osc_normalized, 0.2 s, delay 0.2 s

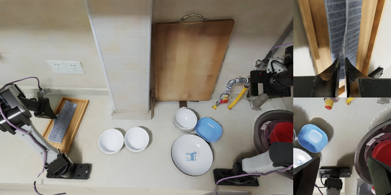R 276 -446 309, 46 -1 -89, -1 -100 1, 87. L 272 554 54, 23 -57 -79, -8 -82 57, 9. Camera -151 22 876, 57 2 -82, 4 -100 0

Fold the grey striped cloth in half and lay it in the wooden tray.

[0.000, 0.000, 0.000, 0.000, 0.000, 0.000, -1.00, 0.000, 0.000, 0.000, 0.000, 0.000, 0.000, 0.31]
